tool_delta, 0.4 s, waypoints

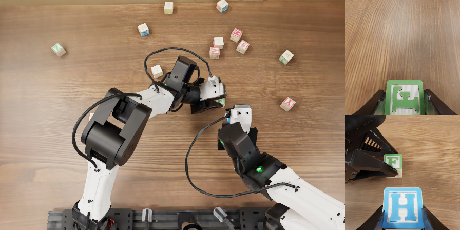R 160 807 249, -2 63 77, 100 -1 4, 29. L 136 866 338, 84 54 3, 4 -1 -100, 30. Camera 895, -1 95 32, 100 1 0

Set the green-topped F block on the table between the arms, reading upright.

R500501500500500500471 L501498500500500500530
